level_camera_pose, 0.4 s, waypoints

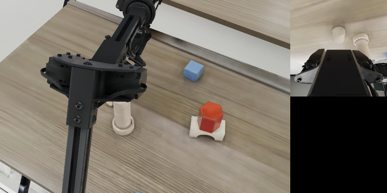R -58 510 446, -41 83 -39, 70 1 -71, 51. Camera 583, 0 79 61, 100 0 0
R485628361459583461570501429051

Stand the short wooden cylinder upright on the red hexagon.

R485640361459582460570500428051
